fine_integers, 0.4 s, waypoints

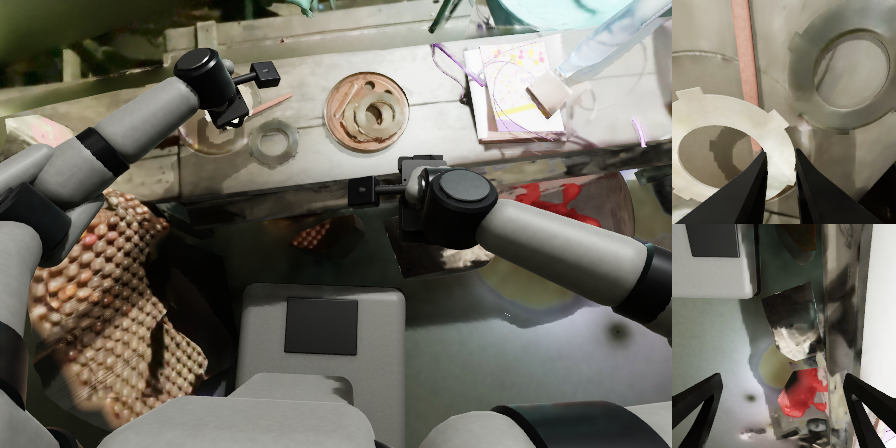R 297 -184 137, -1 1 -100, 100 -1 -1, 89. L 502 152 55, 1 0 -100, -89 -46 -1, 20. Camera 145 -76 744, 20 3 -98, 1 -100 -3
29657,-18401,13735,-22234,-22020,45,8919,50166,15191,5494,-26759,16313,-78,1976

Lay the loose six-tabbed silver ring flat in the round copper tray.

29659,-18407,13733,-22236,-22019,46,8919,50108,-875,5508,-24402,19732,-118,0
